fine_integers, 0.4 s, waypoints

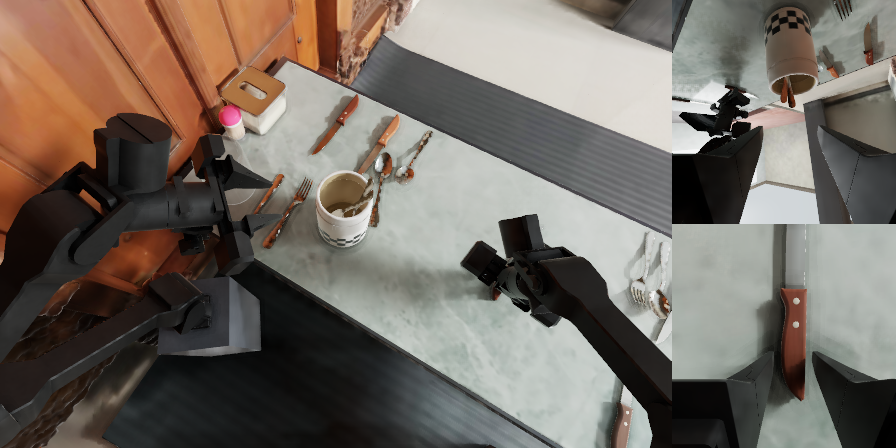R 368 -136 17, 27 -7 -96, -16 -99 3, 35. L 207 276 259, 66 -50 -56, 65 76 8, 50. Camera 68 81 710, 32 19 -93, 51 -86 0
36838,-13610,1729,30504,-2403,4265,3515,20690,27613,25857,8027,20304,-3131,4954

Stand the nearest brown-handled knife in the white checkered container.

36745,-13610,1308,30516,-2383,4274,0,20848,27548,25665,7999,20399,-3183,5066
